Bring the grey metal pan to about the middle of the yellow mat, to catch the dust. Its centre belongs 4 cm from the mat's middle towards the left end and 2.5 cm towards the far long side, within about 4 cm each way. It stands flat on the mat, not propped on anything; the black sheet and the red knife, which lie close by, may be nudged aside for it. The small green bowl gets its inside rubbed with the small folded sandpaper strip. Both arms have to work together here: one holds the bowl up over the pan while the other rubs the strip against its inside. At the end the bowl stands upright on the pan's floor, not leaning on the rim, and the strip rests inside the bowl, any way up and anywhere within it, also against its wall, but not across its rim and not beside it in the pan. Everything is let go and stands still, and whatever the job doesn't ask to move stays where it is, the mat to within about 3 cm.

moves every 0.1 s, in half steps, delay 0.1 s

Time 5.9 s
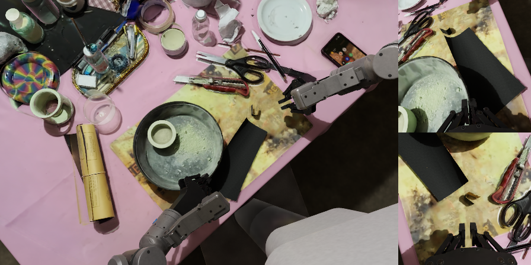C582 R550679296443581488457484589008e648620252 L506680253549563560560526424004e494610140

R490504511504466489500 L525508538
R482500515503464491500 L520514528
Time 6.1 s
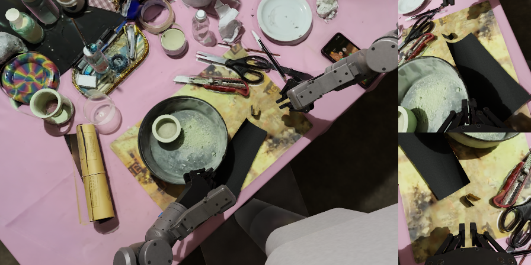C582 R549679296448584483448485584008e647618259 L509681256549562561559527424004e495612142

R478500514503466491500e461482576 L509516518
R478500514503464491500e460474579 L502512507500498500523
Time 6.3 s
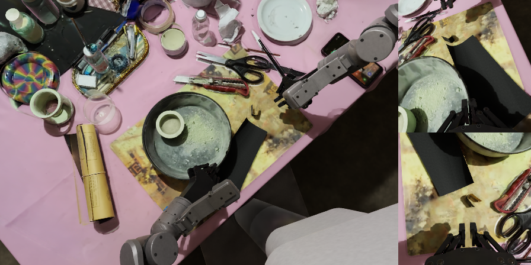C582 R548680297454585477437487576008e643617266 L511682259549562561559528424004e495614143

R484502516504462489500 L501504504500498500523
R481502512504464489500 L496470499500500500513
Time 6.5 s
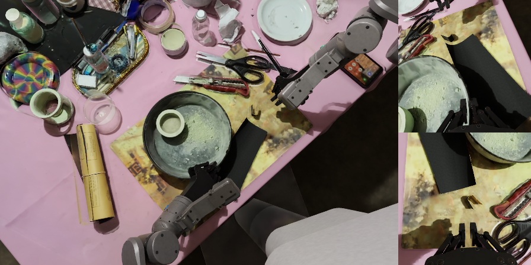C582 R546680298461588472426489567008e639615273 L511684259549562561560527425015e495615144

R479500512503466491500 L492440493
R484498509502478494500e470462555 L490448492
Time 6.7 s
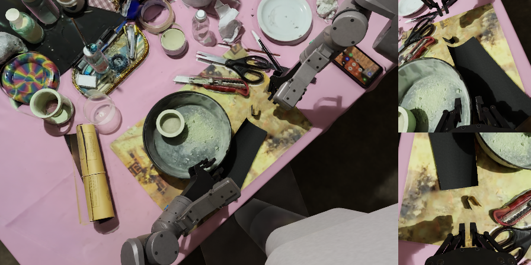C582 R545681299468589468418491557008e634613279 L511680259549562561560527425023e495614143

R489500509502480494500 L472476514502498494500
R492504506503476492500 L452492534499496489500
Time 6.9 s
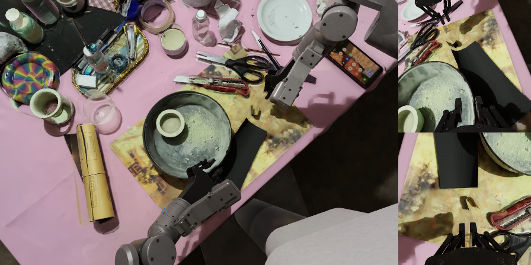C582 R544681300473590466414493550008e630610284 L510675259550561561560526425022e494613142

R488502504500476494500e462464544 L438498546499494491500
R490500505501476492500e460460543 L439498549501494492500
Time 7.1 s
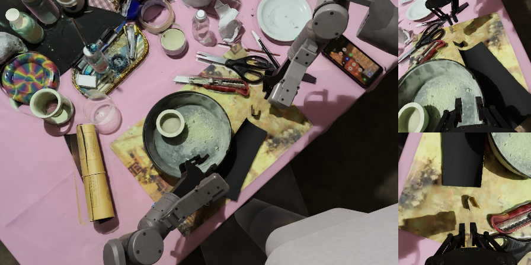C582 R543682300478591464409495542008e627607288 L505674262552559562562523425022e492616146

R491502508503476492500 L439500549501496492500
R489502502502476494500 L442502546501496492500
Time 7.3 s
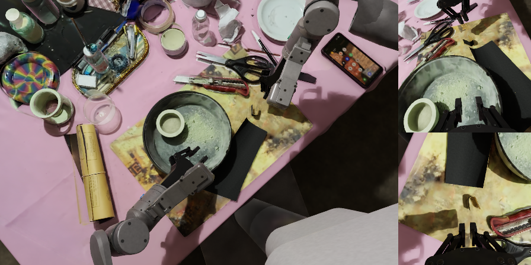C582 R543682300484591463406498534008e623603292 L500674267554557562564520426022e489620150

R491502501501486496500 L459502532
R492506499 L468502525499498497500e461504520
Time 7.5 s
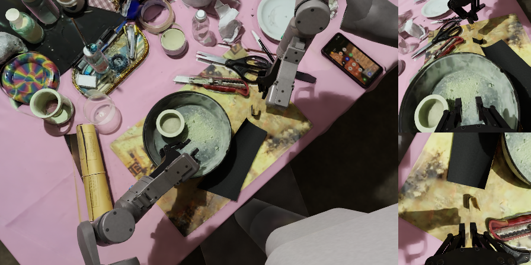C582 R542682301489592462404499527008e620601294 L495674271554555563566519427022e485622154

R491510495e488476517 L471500524499498496500e456500519
R490510492e487470519 L471502522499498496500
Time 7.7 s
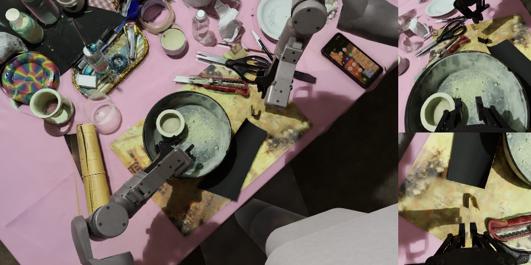C582 R542683300489592462404500526008e618600295 L492674273555555563567517427022e482623156

R496508501 L479502518
R494506498 L482502515
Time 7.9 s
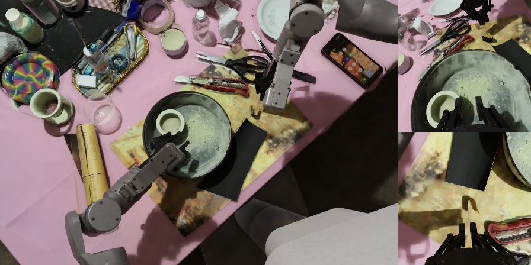C582 R541684300490592462403500526008e618597297 L490674275555554563567516428022e479623158

R493506496500498500500 L485500512501500498500
R493506496e486472516 L489500509e475494506
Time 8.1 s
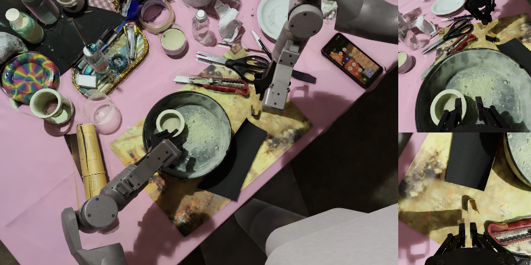C582 R541685300490592462403500526008e617597297 L488675276556554563567516428022e478624159

R494504494e487466519 L489500509501498498500e472490503
R499502504 L489502507
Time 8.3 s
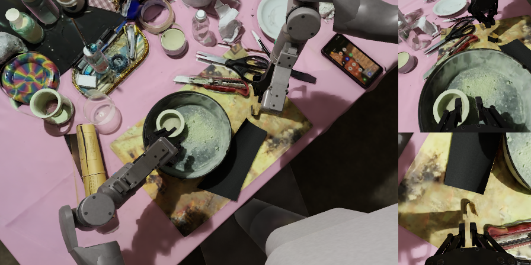C582 R541686299490592462403500525008e616595298 L487674277556553564568515428022e476623160

R494502500 L489502507
R493502496 L491500508499500497500
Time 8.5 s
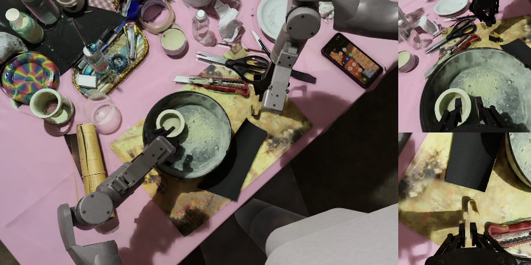C582 R541686300491592462403500525008e615593299 L487675278556553564568515428022e475623160

R493502496e488476511 L494500504
R495502496e490476511 L495500502
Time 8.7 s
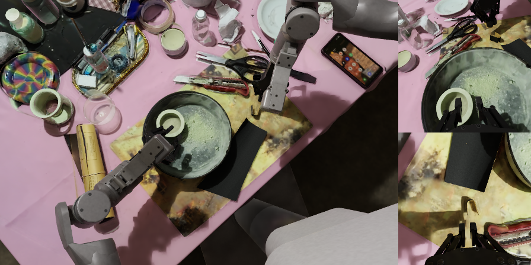C582 R540686299490592462403500525008e615592299 L486675278557553564568514428022e474623161

R499498504 Le490494499
R496498499 Le490494499
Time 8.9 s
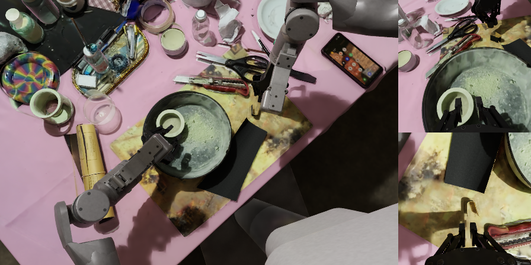C582 R541686300491592462403500525008e614590300 L486675279557552564568514428022e474623161

R495500496
R497500497
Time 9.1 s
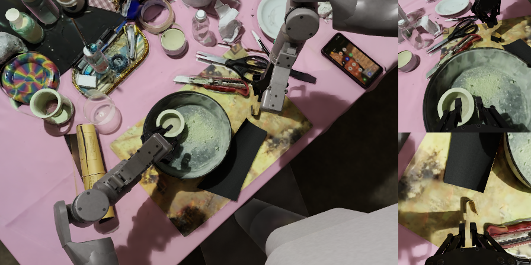C582 R540686300490592462403500525008e614590300 L486674279557552564568514428022e473623161

hold
hold
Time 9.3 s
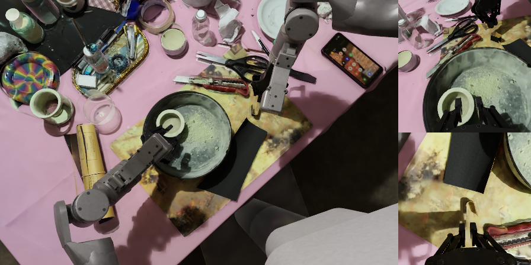C582 R540686299490592462403500525008e614590300 L486674279557552564568514428022e473623161

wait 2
R499508491 L508518507
R495518484 L516536516
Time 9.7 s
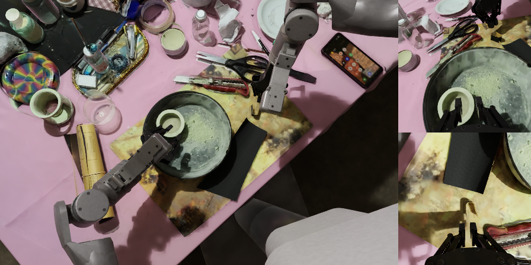C582 R540686299490592462403500525008e614590300 L486675279556553564568514428022e473623162

R498522480 L515540518
R498518482e489494502 L510534514
